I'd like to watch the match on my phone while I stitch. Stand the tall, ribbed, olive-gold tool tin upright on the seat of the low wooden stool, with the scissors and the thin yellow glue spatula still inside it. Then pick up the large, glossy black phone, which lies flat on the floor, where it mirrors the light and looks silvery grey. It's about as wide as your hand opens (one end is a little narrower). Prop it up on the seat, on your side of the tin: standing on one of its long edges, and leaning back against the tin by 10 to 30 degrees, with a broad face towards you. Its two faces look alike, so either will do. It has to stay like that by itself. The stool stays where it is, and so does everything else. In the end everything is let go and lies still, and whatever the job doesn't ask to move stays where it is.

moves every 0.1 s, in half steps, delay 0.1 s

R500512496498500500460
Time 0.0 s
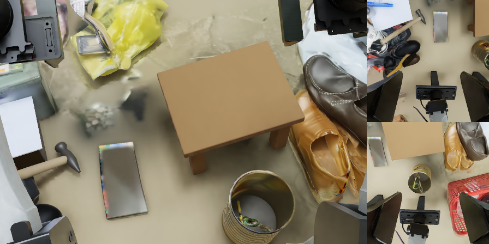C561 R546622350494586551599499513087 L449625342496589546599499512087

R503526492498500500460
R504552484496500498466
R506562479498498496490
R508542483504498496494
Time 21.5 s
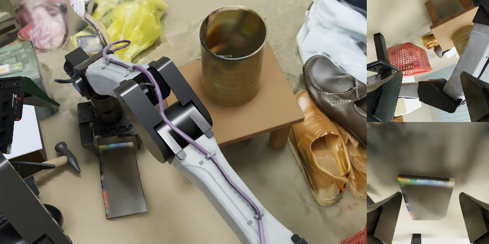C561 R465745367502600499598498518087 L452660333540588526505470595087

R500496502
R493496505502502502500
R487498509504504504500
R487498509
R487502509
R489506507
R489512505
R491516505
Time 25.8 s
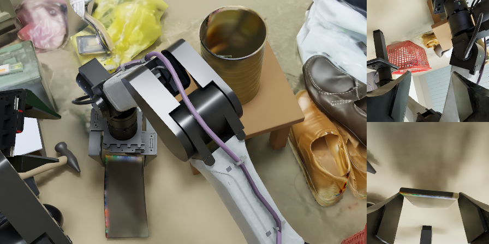C561 R470732353492599509600508500082 L453661331542588523501474597061

R480392498527530529490 L520534484467482468500
R488388501529532531490 L524534484466480464500
R496388504531534533490 L526532485464478462500
R501400508529530529490 L526528485468480464500
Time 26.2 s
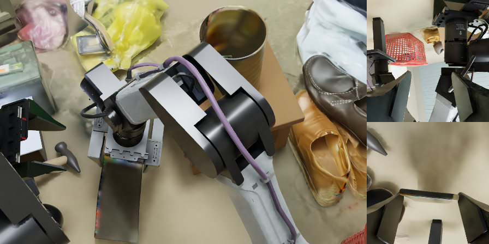C561 R472720346483597519597519488082 L455667329550585514491489599061

R513402513529532529490 L528526487466480462500
R520404520531532531490 L530524487466478462500
R524412521529530529490 L528522487468480462500
R533410526531532529490 L530522485466478462500
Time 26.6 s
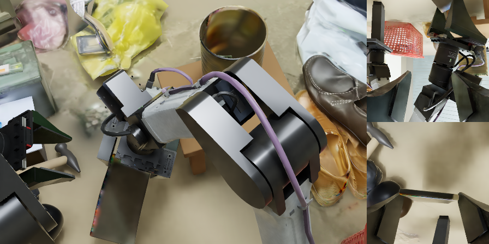C561 R478711341478593528593528478082 L457672327559581507484503599061

R541408534533534532490 L530520485466478460500
R543412533531534531490 L530518487466478462500
R545410531533534532490 L530518487464478460500
R545408533535534532490 L530518487464476460500
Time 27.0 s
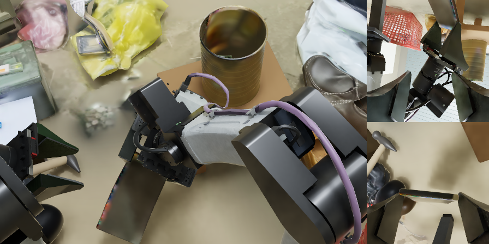C561 R487703340474589539587539469082 L459676325567574502478517596061

R541414531533532532490 L530516487466478460500
R545412531533532532490 L530518485464476460500
R549410529533532532490 L527518489464476460500
R545414527531530529490 L527516489466478462500
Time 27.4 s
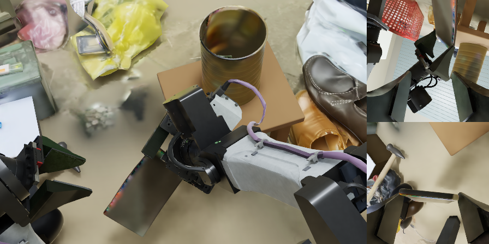C561 R496697338472583549579549462082 L462680322575566499474531591061

R548412523531530529490 L527520491462476460500
R551418515529530529490 L531524489460474458500
R547432509524526525490 L547526495460474460500
R533444508518518522490 L558526502464476464500
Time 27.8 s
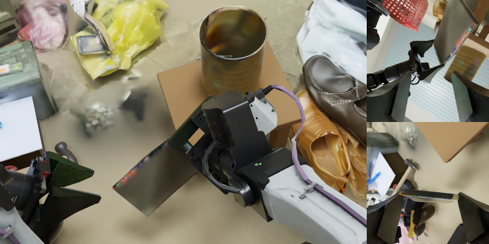C561 R506687339473571565566563458082 L467685319586552496473551581061

R513458509512510517490 L547514509475480473500
R501466510509506513490 L545510515480484480500
R495468510509504511490 L542506517484486482500
R493466513511504511490 L544504517484488482500
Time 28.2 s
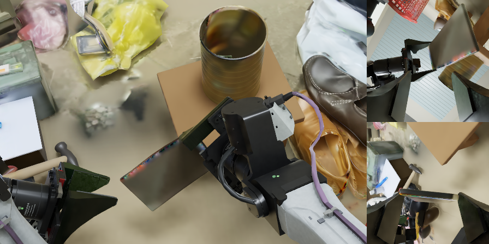C561 R509686339474571565563564456082 L473688320589546498472558576061

R492462517513504513490 L543502515486490484500
R492462519513504513490 L535502514486488484500
R492464517513502511490 L531500511487490487500
R494472515511502507490 L527498511487490487500
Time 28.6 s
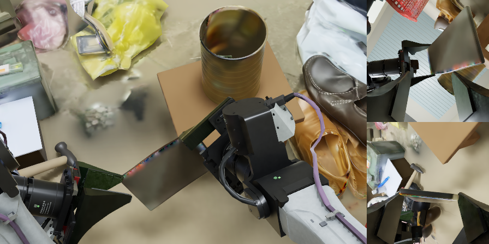C561 R508685339473570566561566456082 L477689321589545498472560575061

R495478513510502505490 L527496511489492489500
R495482513508500505490 L527496509489492489500
R497486512506500503490 L523494509489492489500
R497488510 L517492508491492489500
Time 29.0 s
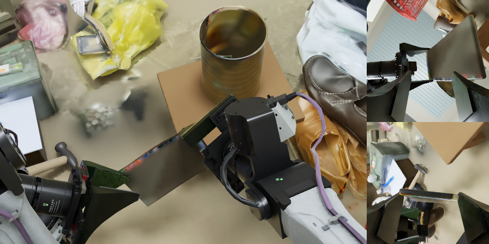C561 R508683340471567568559568457082 L481690322590544497472561574061

R497490508 L511492507491492489500
R497492506 L510492505491492489500
R498494504 L510490503491494489500
R500494504 L510490501491494491500
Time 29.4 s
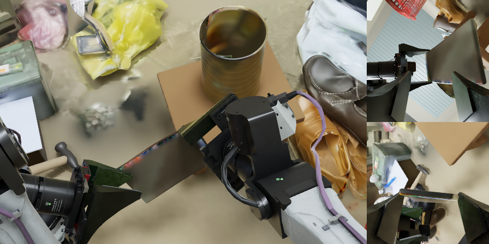C561 R508682340471567569559569458082 L481690323590543499471561574061

R500494504 L510492499491494491500
R500494504 L508494497491496493500
R500496502 L504496498493498493500
L502496498494500495500
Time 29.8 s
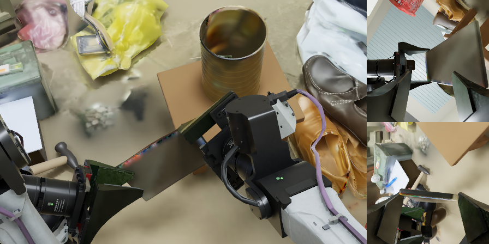C561 R508681341471566570559570459082 L482689323591541500471563572061

L502498496494500495500
R500504498
hold
hold
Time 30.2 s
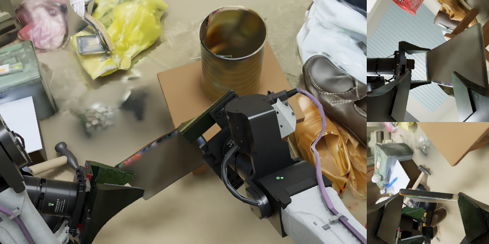C561 R508681341471566570559570459082 L482689323592540500472565571061

hold
hold
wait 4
L487496505504504498500
R502500500 L475492509508508497500
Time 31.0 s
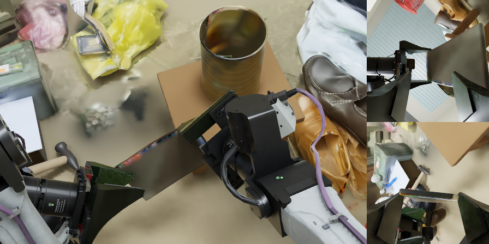C561 R508682341471566569559569459082 L482689322592539499473566570061

R504496502500496502490 L456482519515516492500
R506492505500492504490 L443472522521522488500
R507486509501486506490 L453478527524524486500
R503480508501480508490 L469482527526526485500
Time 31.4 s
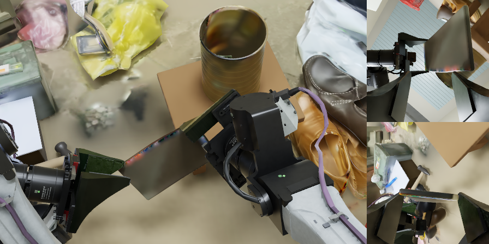C561 R509681341470566569559570459082 L476687328594535498479562576061

R499476508501476510490 L502494518522524486500
R497472506501472512490 L525502515521520488500
R494476501501474510490 L542502500517514494500
R490484495499476510490 L540502498513506495500
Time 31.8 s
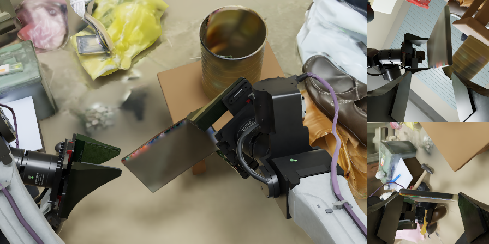C561 R511678345464564568559572464082 L475688332595530491491555583061

R487492489497478508490 L532504497510498499500
R491496489495482508490 L527508495512496501500
R493496489495486506490 L522510498514496503500
R493498489495488506490 L516506504513496505500
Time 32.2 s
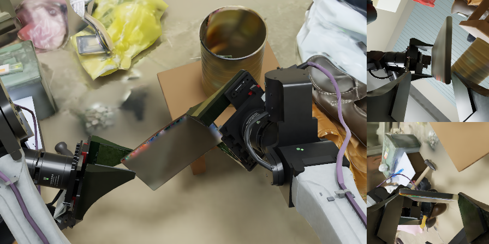C561 R511676346457562566560574470082 L481688331596526490494555584061

R493500487493490505490 L514504503513496505500
R495502487493492505490 L514504503513496507500
R495500487493492505490 L516504502511498507500
R495500487493492505490 L514502503513498507500
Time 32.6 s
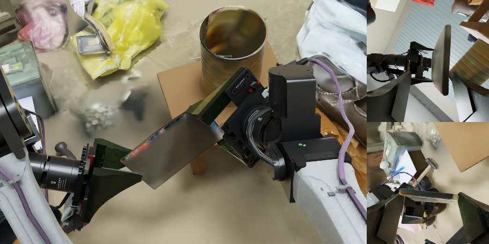C561 R511675346454561565560575472082 L484689330596526491494554584061

R496502485491492505490 L510500505513498507500
R496506485491494505490 L503498506511496507500
R496508483489494505490 L499496506511496507500
R496508483490496503490 L499496506511498507500
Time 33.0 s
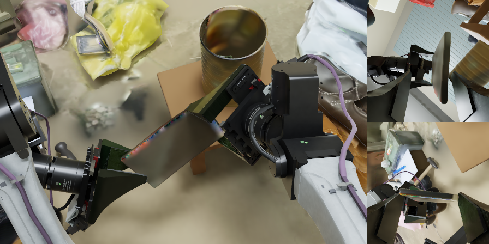C561 R511674347453560564560576473082 L485690330596526491493553584061

R496508485492496503490 L499496506511498507500
R497504490494498501490 L499496506511498507500
R499502494 L500498504510498505500
L500500502506500503500
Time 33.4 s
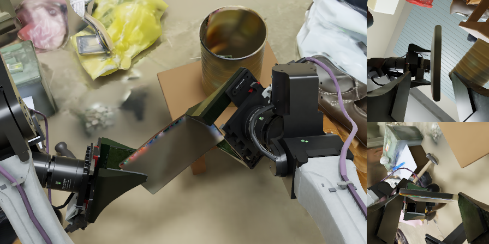C561 R510675345451562561559575471082 L485689331595529493491550586061

hold
hold
hold
hold
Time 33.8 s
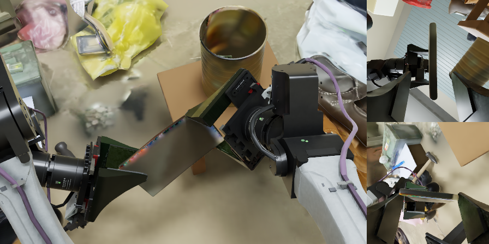C561 R510675344451562561559575471082 L485689331595529493491549587061

L500500500498500500460
L500500500498500500460
L500500500498500500460
L500500500500500500478
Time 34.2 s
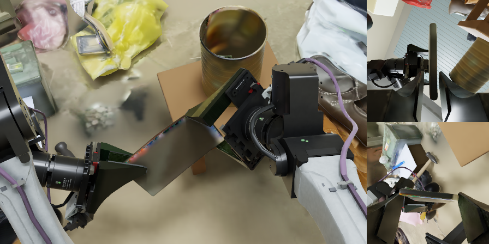C561 R510675344451562561559575471082 L485689331595529493491549587018

L500500500500500500487
L500500498500502500492
L500500496502502500492
L500500498502502500492
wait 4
R500500500500502500514
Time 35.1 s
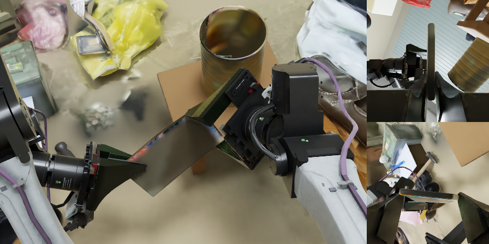C561 R510675344451562561559575471082 L485689332595529494490549586010

R500500500500502500507
R500500500500502500506
hold
hold
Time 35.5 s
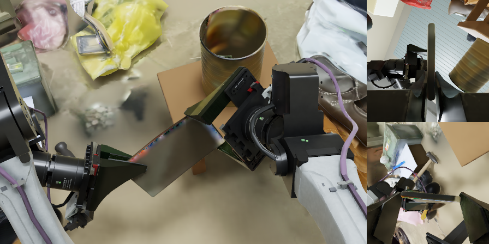C561 R510675344451562561559575470087 L485689331595530493491548587010

hold
R506496497
R511492493
R526482487
R538474482500504500500
R557472478498510500500 L507498507498500504492
R563478471494512499500 L512496515499502506492
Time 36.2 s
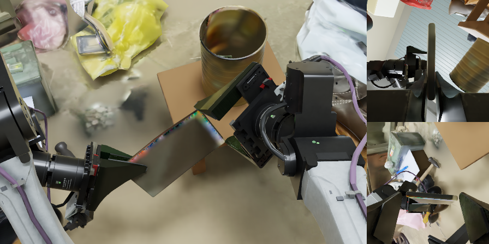C561 R516670345454560566557577470087 L485689331595530493491548587010

R574492470490518499500 L527494531502506516492
R575502474488524501500 L535492548505508525492
R553510475488516501500 L527492551506504523492
R550510479488516503500 L531494564507504527492
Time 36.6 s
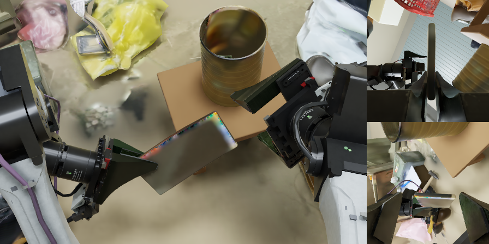C561 R531666345468559574551577460087 L491688334591538485495545589010

R554506484490520503500 L539496571505504531492
R552504485492518503500 L535496568507502529492
R554504488494520503500 L544490577511504531492
R557502490494522503500 L544490581511504533492
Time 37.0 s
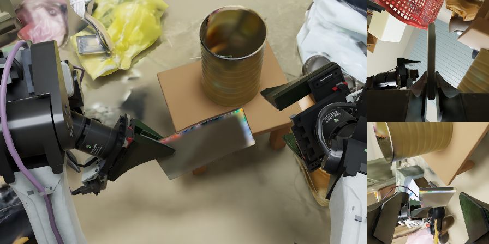C561 R541665345479560577544576453087 L498689340583551479497543590010

R551502491494520503500 L536490578511502529492
R547502493494518503500 L541488583513504530492
R543508493491518505500 L542486581513502532492
R537512492491516505500 L538486578513502528492
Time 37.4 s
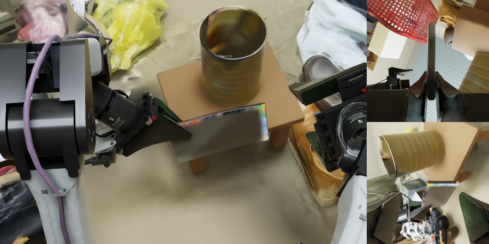C561 R551663346491559580537577448087 L505688350572565475497538592010

R527512493491512505500 L535496570512500523492
R517512494491508505500 L526508561508496519492
R515512496491506505500 L520516554504496517492
R511512493491506505500 L517520548503494512492
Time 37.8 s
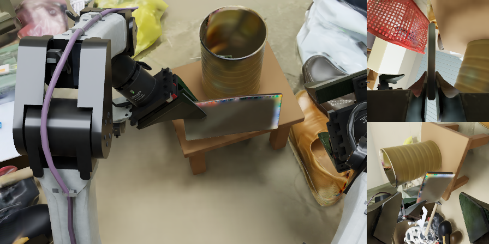C561 R555663346495559580534577446087 L510687357562575477498531595010

R507514493491504505500 L514524542503494506492
R503514492494502503500 L510522537504494504492
R501514494494502503500 L510522541506494503492
R499514494492502503500 L511520545508494501492
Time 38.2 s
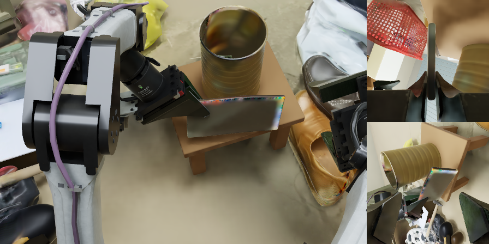C561 R556663346495559580533577445087 L511689358558577476497532595010

R501514494492502503500 L511518543508494499492
R499514494494500503500 L511518545510492497492
R499512494494500503500 L509520545512492497492
R497508494 L509518545513492495492
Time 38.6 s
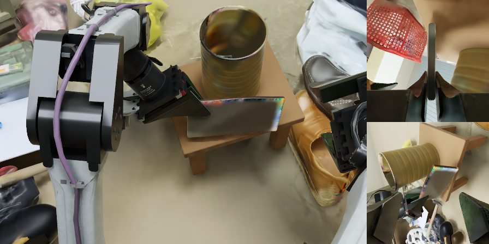C561 R556664346495561579532576444087 L511691359557579476496532595010

R499506494 L510514541511494495492
R498504496 L510514537509494495492
L508510535509494495492
L508508535509494495492
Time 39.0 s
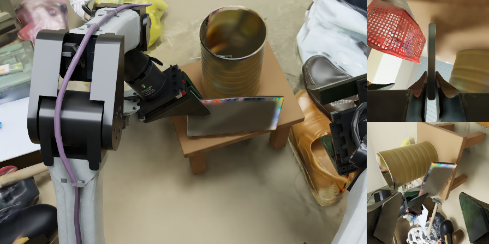C561 R556664345495562578531576442087 L511692360557579476496531595010

L508506535511494495492
L509504533509494495492
L507500525507496495492
L506496517504496496492
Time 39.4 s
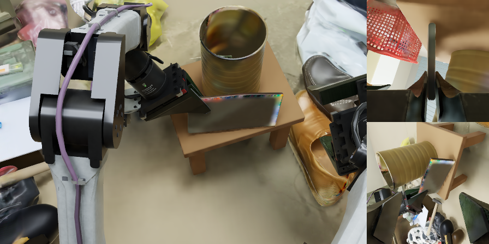C561 R556664345495562578531575442087 L512693363557579480495528596010

L505496509
L504496502
L504496498
L502498496
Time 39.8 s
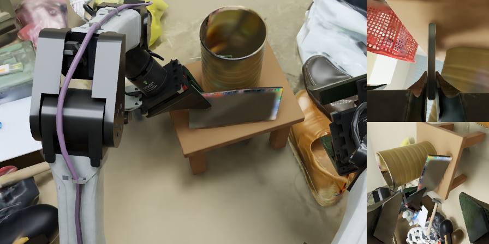C561 R556664345495562578531575442087 L512693365558579482493527596010

L502498496
hold
hold
hold
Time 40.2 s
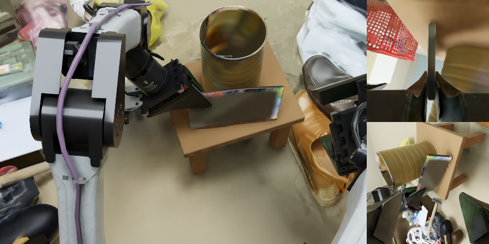C561 R556664345495562578531575442087 L513693365559579482494527596010

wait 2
L498500498500500500520
L498500498500500500520
L498500498500500500517
L494504497
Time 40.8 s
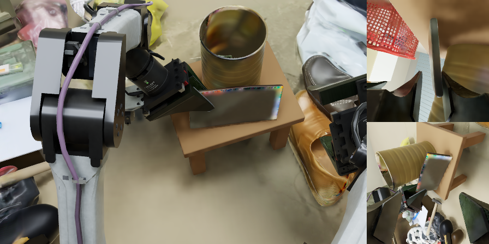C561 R556664345495562578531575442087 L513692365561577482494528596028

L494506497
L492506497
L494506497
L488504497
L482500498
L468494499
L456486497
L440476496502502504500
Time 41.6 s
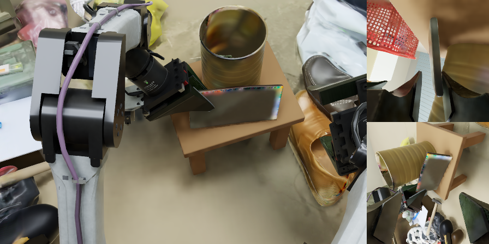C561 R556664345495562578531575442087 L512692365561577482494528596028

L434468493506502505500
L443464492508504505500
L455460489512506505500
L463460484512506505500
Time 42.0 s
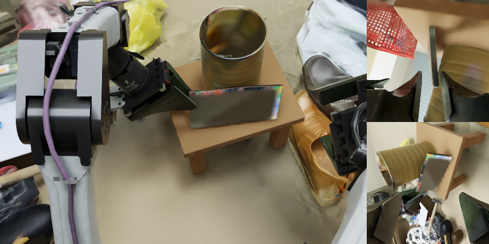C561 R556664345495562578531575442087 L504690365560578484493526596028

L468466482510506505500
L470472479508504505500
L472478479506504505500
L474480479506504505500
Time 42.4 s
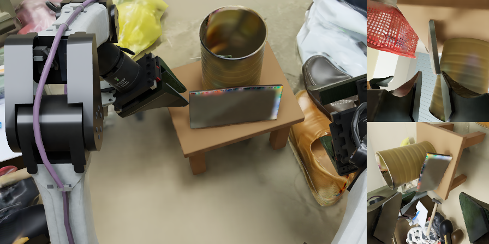C561 R556664345495562578531575442087 L501687364560579487493521597028

L474480481508504505500
L474480481508502505500
L478482484506502505500
L483484490506502503500
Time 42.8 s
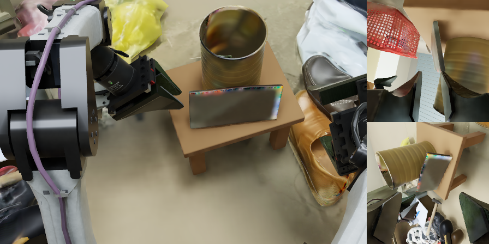C561 R556664345495562578531575442087 L498685362560579488493519598028

L487488493504502502500
L489490493
L489490493
L489488493
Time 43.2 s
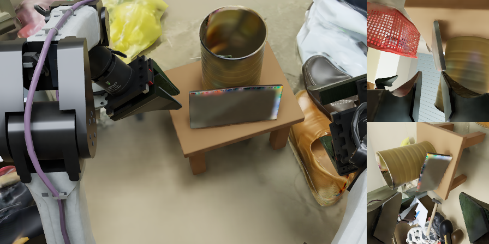C561 R556664345495562578531575442087 L498685362560579489494519598028

L491490493
L494492495
L497498494
L499502494
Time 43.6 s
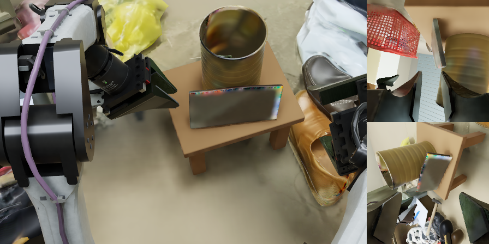C561 R556664345495562578531575442087 L497684362559580490494517598028

hold
hold
hold
hold
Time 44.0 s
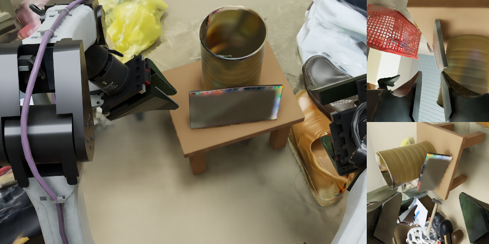C561 R556664345495562578531575442087 L497684361559580489494517598028

hold
hold
hold
hold
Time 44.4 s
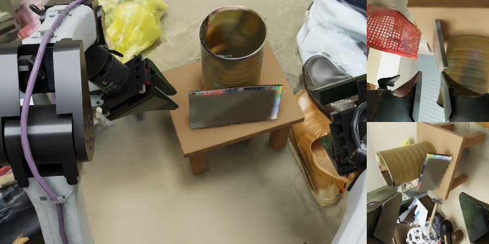C561 R556664345495562578531575442087 L497684361559580489494517598028

hold
hold
hold
hold
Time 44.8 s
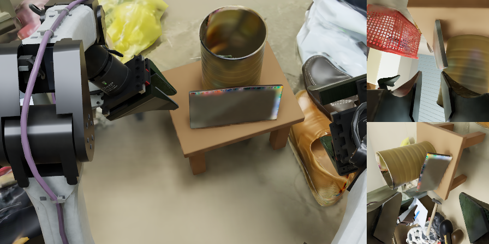C561 R556664345495562578531575442087 L497684361559580489494518598028

hold
hold
hold
hold
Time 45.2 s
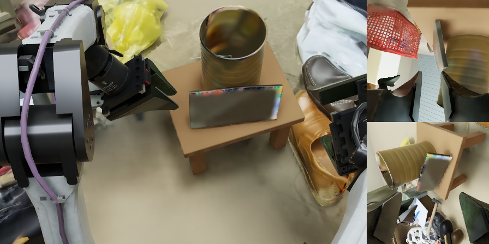C561 R556664345495562578531575442087 L497684361559580489494518598028

done
